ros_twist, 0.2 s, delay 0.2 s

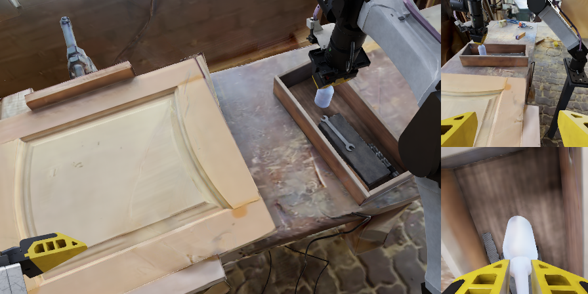R 481 -463 107, 10 -3 -100, -7 -100 2, 15. L 217 38 289, 16 -96 -24, -99 -16 0, 63. Camera 102 -116 703, 46 -11 -88, -33 -94 -6

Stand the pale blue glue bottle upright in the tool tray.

right_twist: {linear: {x: -0.002, y: -0.001, z: -0.003}, angular: {x: 0.00, y: 0.00, z: 0.00}}
right_gripper: {position: 0.000}
left_twist: {linear: {x: 0.000, y: 0.000, z: 0.000}, angular: {x: 0.00, y: 0.00, z: 0.00}}
left_gripper: {position: 0.064}
